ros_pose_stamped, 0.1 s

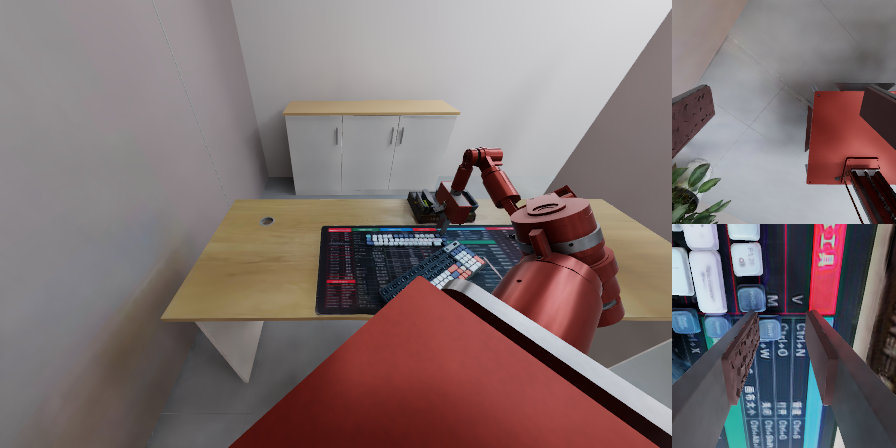R 347 -795 29, 1 0 -100, 78 -63 1, 28. L 445 412 78, -2 0 -100, 0 -100 0, 94. Base. Head -40 40. Camera 93 -36 631, 59 -49 -64, -65 -76 0
right_pose: {position: {x: 0.3472, y: -0.7949, z: 0.0288}, orientation: {x: 0.903, y: 0.430, z: 0.007, w: 0.003}}
right_gripper: {position: 0.0284}
left_pose: {position: {x: 0.4453, y: 0.4118, z: 0.0778}, orientation: {x: 1.000, y: 0.000, z: -0.008, w: 0.002}}
left_gripper: {position: 0.0940}
base: {forward: 0.0000, left: 0.0000, turn_left: 0.000}
head: {pan: -0.696, tilt: 0.697}

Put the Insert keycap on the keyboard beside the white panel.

right_pose: {position: {x: 0.3411, y: -0.7909, z: 0.0259}, orientation: {x: 0.903, y: 0.430, z: 0.004, w: 0.000}}
right_gripper: {position: 0.0277}
left_pose: {position: {x: 0.4453, y: 0.4117, z: 0.0777}, orientation: {x: 1.000, y: 0.000, z: -0.008, w: 0.003}}
head: {pan: -0.695, tilt: 0.696}
